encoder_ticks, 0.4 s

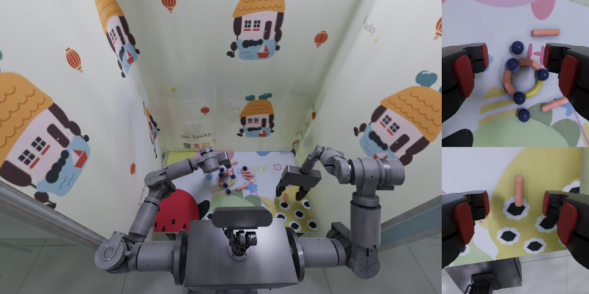R joints 49 95 69 91 23 52 -14, 384 -379 79, 1 1 -100, -24 -97 -1, 106. L joints -1 101 -12 -64 -66 86 -82, 589 53 99, 40 -14 -91, 8 -98 18, 106. Camera -124 56 1162, 65 -1 -76, -2 -100 0
2603,3130,2835,3084,2310,2644,1887,106,2035,3196,1916,1324,1301,3030,1111,106

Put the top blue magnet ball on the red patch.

2602,3134,2836,3086,2310,2644,1890,106,2035,3211,1999,1313,1319,2992,1195,106
